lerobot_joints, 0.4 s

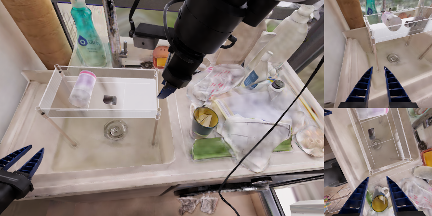R joints -105 -62 79 -106 74 -71 87, 374 -60 195, 9 25 -96, 94 -33 0, 46. L joints 54 49 1 -139 4 6 63, 269 279 64, 86 -26 -44, -29 -96 -2, 29. Camera 115 7 507, 53 -15 -83, -10 -99 12
{"right_j1.pos": -105.2, "right_j2.pos": -62.3, "right_j3.pos": 78.7, "right_j4.pos": -106.1, "right_j5.pos": 73.6, "right_j6.pos": -71.3, "right_j7.pos": 87.3, "right_grip.pos": 45, "left_j1.pos": 54.0, "left_j2.pos": 48.9, "left_j3.pos": 1.1, "left_j4.pos": -139.0, "left_j5.pos": 3.5, "left_j6.pos": 5.6, "left_j7.pos": 62.5, "left_grip.pos": 29}

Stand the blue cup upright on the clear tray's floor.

{"right_j1.pos": -98.3, "right_j2.pos": -81.9, "right_j3.pos": 80.4, "right_j4.pos": -120.5, "right_j5.pos": 75.3, "right_j6.pos": -66.9, "right_j7.pos": 84.5, "right_grip.pos": 45, "left_j1.pos": 54.0, "left_j2.pos": 48.9, "left_j3.pos": 1.1, "left_j4.pos": -139.0, "left_j5.pos": 3.5, "left_j6.pos": 5.6, "left_j7.pos": 62.5, "left_grip.pos": 29}
